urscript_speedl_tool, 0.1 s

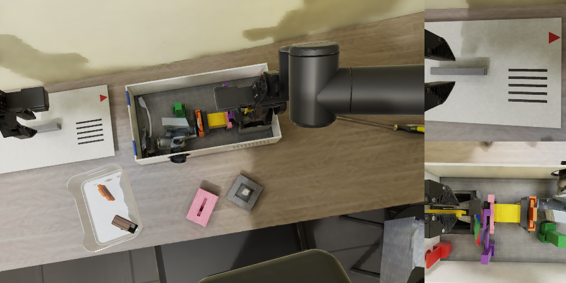R 100 882 230, -14 99 2, -17 -4 98, 11. L -457 901 195, 2 100 1, 16 0 -99, 32. Camera 990, 0 99 17, 100 0 0

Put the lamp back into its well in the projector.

speedl(in_tool([0.000, 0.000, 0.000, 0.00, 0.00, 0.00]), a=5) # right
rq_move(255) # right
speedl(in_tool([0.000, 0.000, 0.000, 0.00, 0.00, 0.00]), a=5) # left
rq_move(179) # left
